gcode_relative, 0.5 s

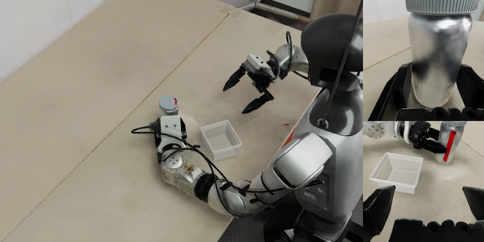R 276 -92 92, 38 82 -44, 91 -40 4, 85. L 395 40 46, 66 -75 -9, -75 -66 1, 48. Camera -181 763 1036, 41 -55 -73, -80 -60 0

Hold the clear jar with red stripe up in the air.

T1 G91 G1 X13.9 Y14.9 Z15.2 A5.2 B4.3 C-7.0 S85.2
T2 G91 G1 X0.3 Y-0.1 Z25.9 A5.9 B-5.0 C1.3 S4.4
